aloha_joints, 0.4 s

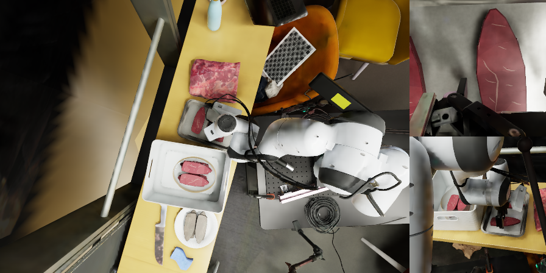R joints -27 36 4 -121 -6 158 -89, 522 -215 14, 0 0 -100, -94 33 0, 89. Camera 603 -141 1175, 0 -3 -100, -100 2 0
[-0.478, 0.630, 0.078, -2.113, -0.104, 2.753, -1.547, 1.00]

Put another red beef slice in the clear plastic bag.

[-0.476, 0.636, 0.073, -2.108, -0.105, 2.757, -1.550, 1.00]
